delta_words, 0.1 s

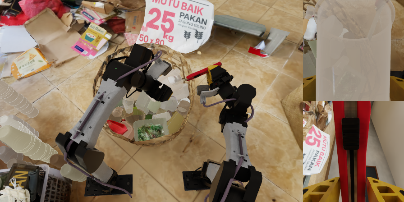R 221 561 505, -45 -11 89, -11 -98 -17, 29. L 22 581 436, 55 77 31, 65 -16 -75, 77. Camera 1089, -2 84 54, 100 3 0

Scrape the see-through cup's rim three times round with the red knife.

R left 24 up 37 away 24 tipaway 5 ccw 8 tipright 9 close 3 L left 3 down 1 away 7 tipaway 2 tipleft 1 close 3
